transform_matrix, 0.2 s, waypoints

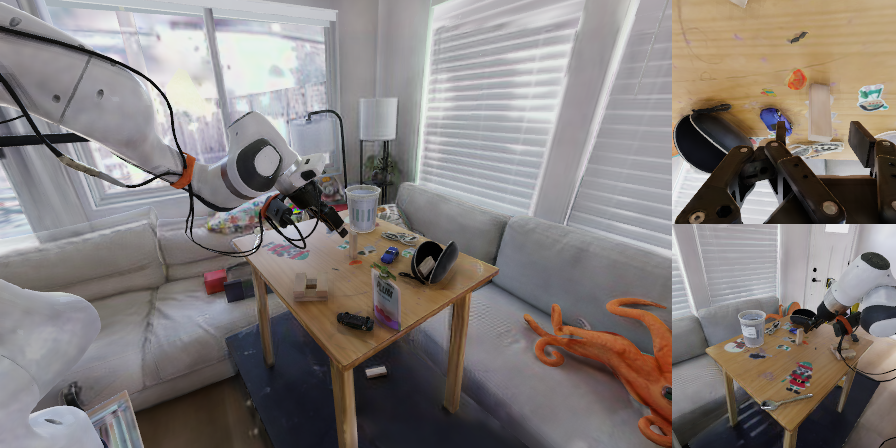R 603 29 100, 53 -24 -81, 29 95 -9, 59. Camera 124 -454 402, 64 66 -39, 71 -71 -2
matrix: -0.794 0.293 0.532 0.603 0.188 0.952 -0.243 0.029 -0.578 -0.093 -0.811 0.100; gripper: 0.059

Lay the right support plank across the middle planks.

matrix: -0.726 0.356 0.588 0.610 0.238 0.933 -0.270 0.036 -0.645 -0.056 -0.762 0.100; gripper: 0.058
